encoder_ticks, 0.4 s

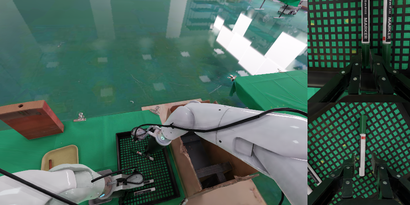R joints 95 -69 -102 48 -83 -48 57, 486 -116 75, 17 26 -95, 84 -54 0, 29. L joints -84 80 106 -71 116 44 -71, 353 -18 20, 11 -28 -95, -99 -2 -10, 14. Camera 221 -57 778, 63 -18 -75, -19 -98 7
3123,1260,891,2597,1099,1503,2698,29,1092,2962,3255,1240,3366,2544,1237,14

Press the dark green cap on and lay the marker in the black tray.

3086,1188,876,2498,1083,1515,2688,30,1094,2962,3254,1237,3372,2546,1232,29
